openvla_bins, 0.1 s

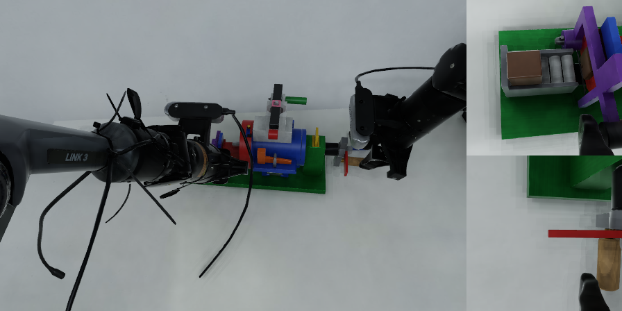R 228 -2 662, -26 43 86, 13 -87 48, 31. L -32 19 662, 21 6 98, 97 9 -22, 28. Camera 547, -5 -69 -72

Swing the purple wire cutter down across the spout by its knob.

128 128 128 128 128 128 79 127 128 121 128 128 128 74
